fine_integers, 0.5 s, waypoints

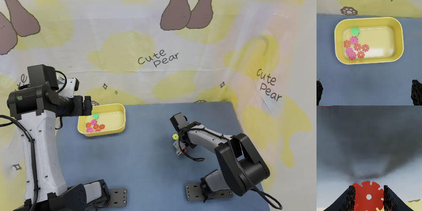R 254 -208 26, 35 -39 -85, 81 58 7, 31. L 275 273 312, 49 0 -87, 1 -100 1, 94. Camera -89 -5 841, 56 -4 -83, -7 -100 0
25383,-20796,2571,12266,23128,-2534,3128,27497,27308,31209,30360,104,7867,9400

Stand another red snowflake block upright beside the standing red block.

25055,-20925,2408,12267,23229,-2662,2719,27493,27301,31226,30354,107,7872,9400
